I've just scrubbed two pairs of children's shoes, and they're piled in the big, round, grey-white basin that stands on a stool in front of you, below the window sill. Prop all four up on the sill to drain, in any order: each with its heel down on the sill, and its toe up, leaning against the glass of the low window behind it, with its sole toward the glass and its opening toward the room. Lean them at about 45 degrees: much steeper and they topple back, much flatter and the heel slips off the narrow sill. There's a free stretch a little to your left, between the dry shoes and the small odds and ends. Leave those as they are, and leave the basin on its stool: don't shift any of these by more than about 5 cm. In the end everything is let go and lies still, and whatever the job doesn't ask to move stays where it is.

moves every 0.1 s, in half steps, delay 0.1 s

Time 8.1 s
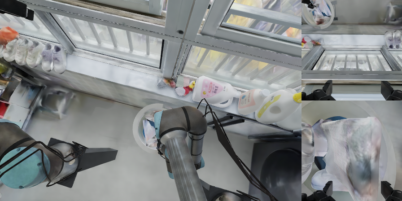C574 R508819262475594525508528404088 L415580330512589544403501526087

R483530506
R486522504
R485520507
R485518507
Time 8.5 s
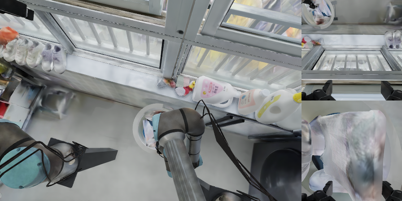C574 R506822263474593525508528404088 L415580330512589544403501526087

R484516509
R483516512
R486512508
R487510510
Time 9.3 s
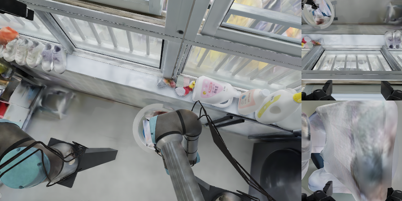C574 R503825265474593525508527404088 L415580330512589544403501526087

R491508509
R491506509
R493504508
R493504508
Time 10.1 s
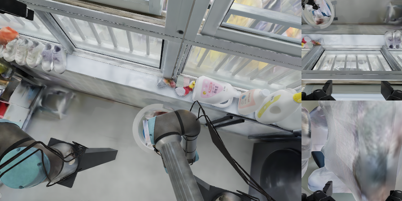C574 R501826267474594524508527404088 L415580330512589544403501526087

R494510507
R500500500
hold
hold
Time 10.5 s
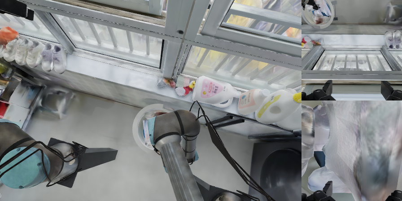C574 R501826267474593525508528404088 L415580330512589544403501526087

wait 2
R501498506
R501496513
R501496513
R500496511
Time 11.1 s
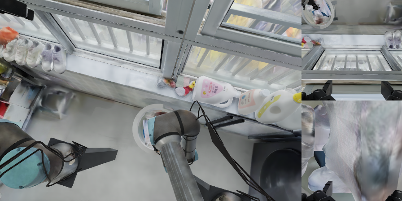C574 R501826268475594525508527404088 L415580330512589544403501526087

R499498507500500500460
R498500505500500500460
R497500503500500500460
R497498503
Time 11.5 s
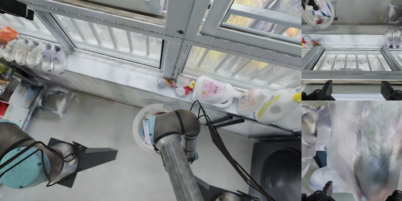C574 R501826268475594524508527404085 L415580330512589544403501526087

R499498503500500500460
R499498503500500500460
R499498503500500500460
R499498503500500500460
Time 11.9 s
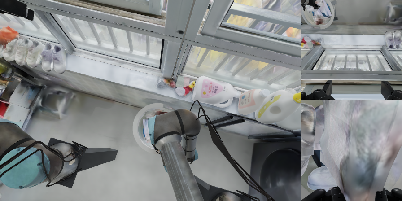C574 R501826268475594524508527404049 L415580330512589544403501526087

R500486504500500500460
R502476504500500500460
R502464504500500500460
R502458504500500500460
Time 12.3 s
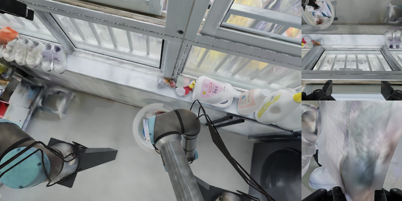C574 R501825269475594524508527404045 L415580330512589544403501526087

R502454504500500500460
R502452504500500500460
R501464502500500500460
R501476502
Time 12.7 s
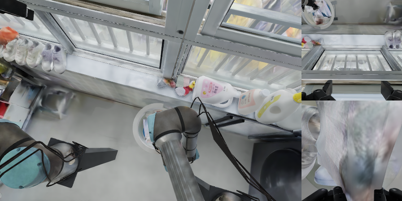C574 R501819270475594524508527404044 L415580330512589544403501526087

R500486500
R502494499
hold
hold
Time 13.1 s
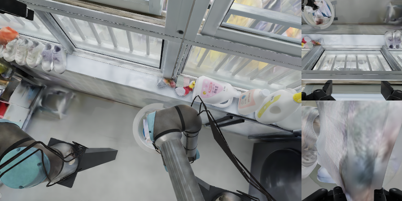C574 R501817270475594524508527404044 L415580330512589544403501526087

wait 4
R494492507503498503490
R485468531511494506490
R470432564525486513490
R453382605543478518490
R440330641563470522490
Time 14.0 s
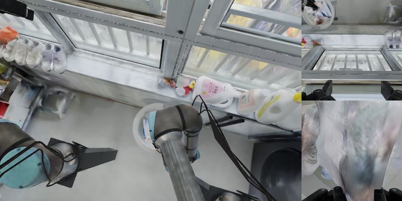C574 R499814273472592528510532406044 L415580330512589544403501526087

R432280662581462525490
R446314629568470520490
R447282631578466518490
R453252624587462513490
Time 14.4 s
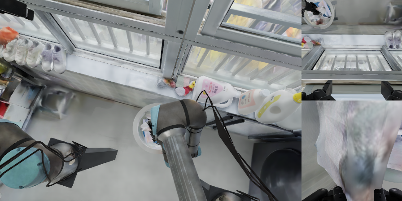C574 R492792290459578547517558420044 L415580330512589544403501526087

R462296596572470509490
R467264592584466506490
R469246578591466503490
R477294556575472501490
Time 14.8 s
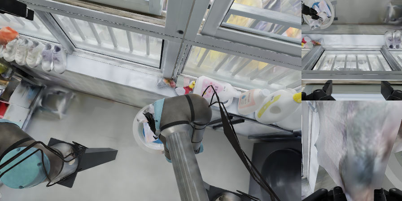C574 R487766303447557563523581446044 L415580330512589544403501526087

R481280546582472498490
R484282529583474495490
R489284518584474493490
R491306509577478492490
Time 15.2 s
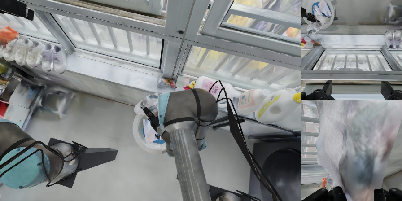C574 R484739309439534572528594479044 L415580330512589544403501526087

R494348501560484493490
R495400498541490495490
R497440497524494496490
R497468499513496499490
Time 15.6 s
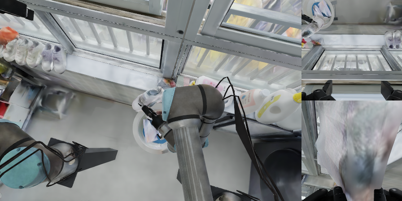C574 R484720310434516574531595507044 L415580330512589544403501526087

R500484500
R500492500
R500496500
hold
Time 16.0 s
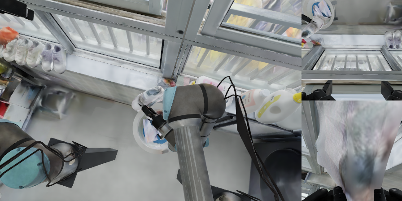C574 R484717310434514574532594511044 L415580330512589544403501526087

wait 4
L511508506500502500500
L542528525496510502500
L590562549495520502500
L647606574489534505500
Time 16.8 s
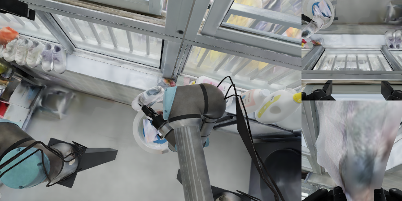C574 R483717310433513573531594512044 L416581331513589543404501527087

L701656587485546507500
L672636570487540506500
L706676563485548507500
L654636540489536505500
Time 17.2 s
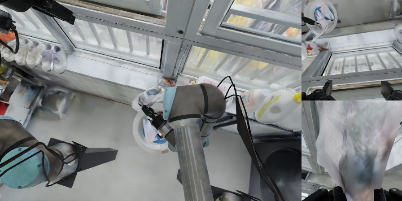C574 R484717310434513574531594511044 L436595340517592537409500542087

L689684531487546506500
L644646518489536505500
L682700504485548507500
L639658497489538505500
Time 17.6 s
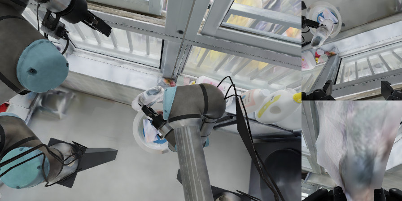C574 R484717310434513574531594511044 L456614345520594529418501557087

L670710474485548507500
L629664475489538505500
L650714448487548506500
L611666454491536504500
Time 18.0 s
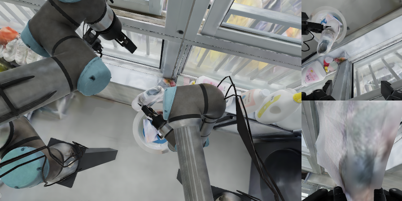C574 R484717310434513573531594511044 L475636343522595520429502570087

L624708429487546506500
L621736404485550507500
L597694417489542505500
L586704400487544506500
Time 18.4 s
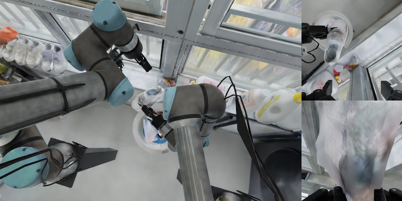C574 R484717310434513573531594511044 L490660336523597511443504582087

L570692396489542505500
L555678398489540505500
L540642414491532504500
L525598438493522503500
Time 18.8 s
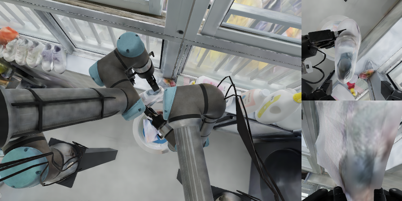C574 R484717310434513573531594511044 L499683325522597502458508590087

L513558461496514502500
L505530478498508501500
L501514488
L499508494
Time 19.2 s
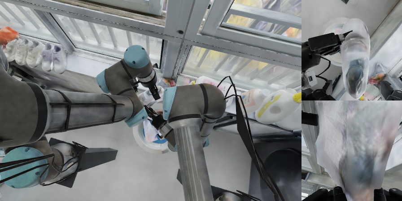C574 R484717310434513573531594511044 L501692319521598499464509593087

L501504497
hold
hold
hold
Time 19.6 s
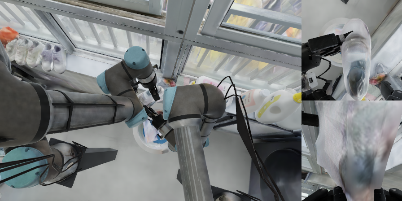C574 R483717310433513573531594511044 L501693318521598498465509593087

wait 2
L507532501
L515594500
L519626498501498497500
L514612498
L510580498
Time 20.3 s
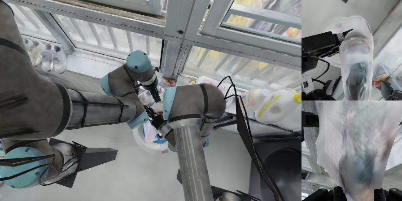C574 R483717310433513573531594511044 L503701318521598498465509593087

L504546498
L502522499
L500510500
L500506500
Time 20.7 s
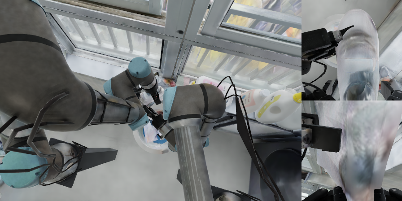C574 R483717310433513573531594511044 L504708318522597499465509593087

hold
hold
hold
hold
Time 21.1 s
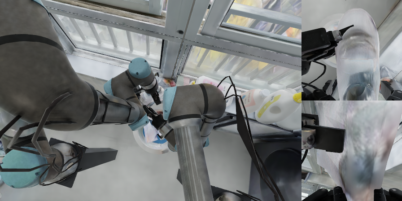C574 R483717310433513573531594511044 L504709318522597499464509593087

hold
L500498500500500500460
L500498500500500500460
L500498500500500500460
hold
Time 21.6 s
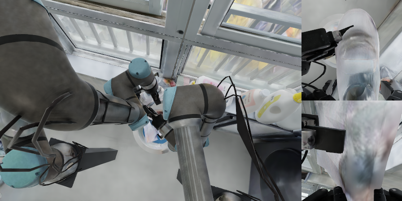C574 R483717310433513573531594511044 L504709318522597499464509593082

L501500502500500500460
L502500499500500500460
L502500499498500501460
L502500499498500501460
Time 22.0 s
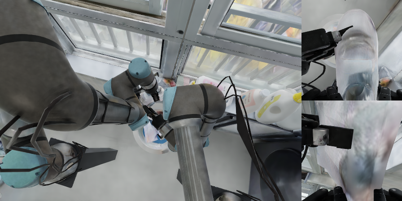C574 R484717310434514573532594511043 L503709318522598499464509593060

R500498500500500500540 L502500499498500501460
R500498500500500500540
R500498500500500500540
R500498500500500500540
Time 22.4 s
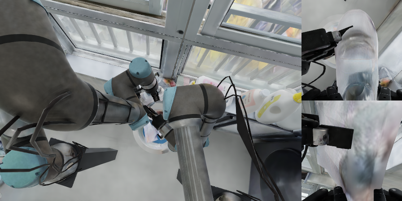C574 R484717310434514573532594511043 L503709318521598499464509593060

R501498502500500500540
R501498502500500500529
R501498502500500500514
R501498502500500500505
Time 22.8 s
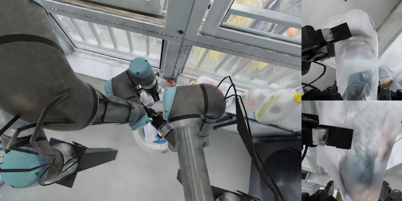C574 R484717310433514573532594511083 L504709318522598499464509593060

R501498502500500500505
hold
hold
hold
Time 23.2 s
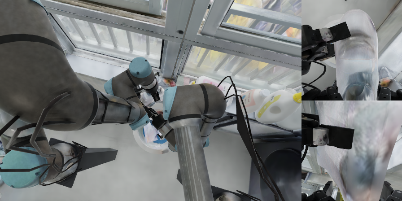C574 R484717310433514573532594511088 L504709318522598499464509593060

hold
R523502479
R569498434
R603486388
R604480376
R579480399
R548482432
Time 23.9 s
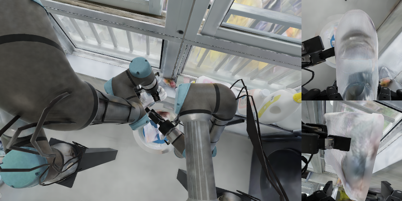C574 R494716300433513573532594511088 L504709318522598499464509593060

R524488461
R511494480
R506498489
R502502495
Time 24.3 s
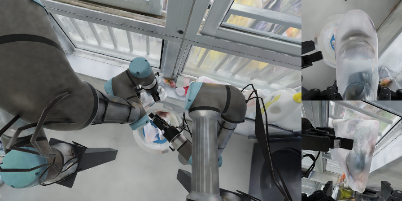C574 R498714294433513573532594511088 L504709318522598499464509593060

R500502496
hold
hold
hold
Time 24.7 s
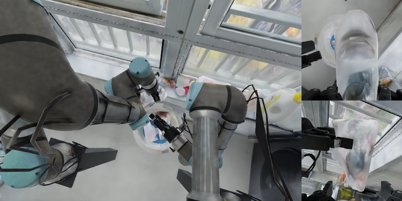C574 R498714293433514573532594511088 L504709318522598499464509593060

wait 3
L501504502504504498490
L501510506506510499490
L501516513511516500490
L501524517513524501490
L501530522518532501490
L501536526521540502490
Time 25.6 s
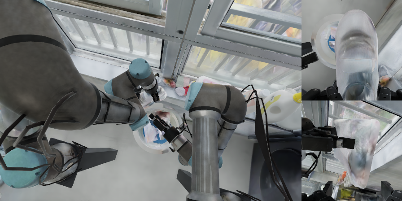C574 R498714293433514573531594511088 L504711319522598501470506595060

L502540530525546502490
L502546534528552503490
L499550538530558504490
L498554540533562505490
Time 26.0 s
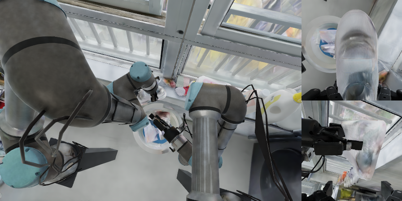C574 R498714293433514573532594511088 L503715323522597506488496599060

L497556543536566508490
L494558544539570509490
L492560545542574512490
L487562545543576513490
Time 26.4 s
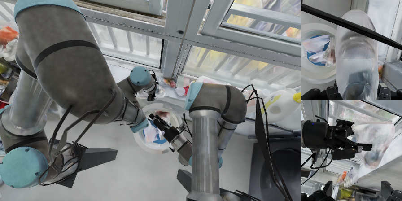C574 R498714293433514573532594511088 L503722328522596515515482597060

L486562546545578517490
L483562545544578520490
L480560544546578523490
L476558544546578525490
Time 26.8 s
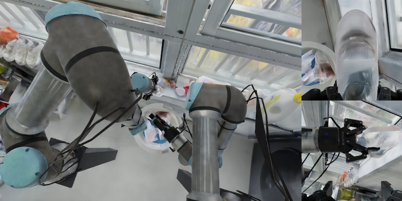C574 R498714293433513573532594511088 L501729333522594525546467583060

L472556541545578528490
L470554540546578530490
L466552537545576532490
L465548533543574533490
